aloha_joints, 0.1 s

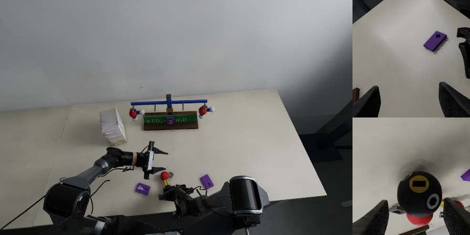R joints 84 103 -34 -92 29 -15, 139 8 44, 53 36 -77, -17 93 32, 60. L joints -19 95 -41 97 -56 -19, 232 25 170, 3 -87 -49, -85 24 -48, 63. Camera -87 -25 983, 56 -3 -83, -9 -100 -3
[-0.340, 1.660, -0.721, 1.696, -0.978, -0.336, 0.63, 1.470, 1.789, -0.597, -1.605, 0.506, -0.257, 0.60]

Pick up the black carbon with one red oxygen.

[-0.470, 1.592, -0.689, 1.599, -0.759, -0.208, 0.64, 1.528, 1.634, -0.534, -1.406, 0.538, -0.425, 0.61]
